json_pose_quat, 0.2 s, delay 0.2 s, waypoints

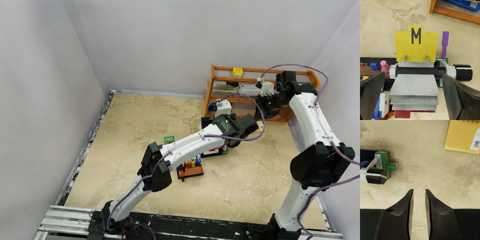R 448 -270 202, 41 24 -88, 31 -94 -11, 17. L 365 -67 192, 79 21 -57, 26 -97 -1, 88. Camera -83 53 819, 62 4 -79, 8 -100 2
{"right": {"position": [0.448, -0.270, 0.202], "rotation": [0.092, -0.959, -0.139, -0.229], "gripper": 0.017}, "left": {"position": [0.365, -0.067, 0.192], "rotation": [0.063, -0.879, -0.113, -0.460], "gripper": 0.088}}

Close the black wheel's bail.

{"right": {"position": [0.448, -0.267, 0.202], "rotation": [0.088, -0.959, -0.136, -0.232], "gripper": 0.018}, "left": {"position": [0.352, -0.057, 0.211], "rotation": [0.063, -0.880, -0.109, -0.459], "gripper": 0.038}}
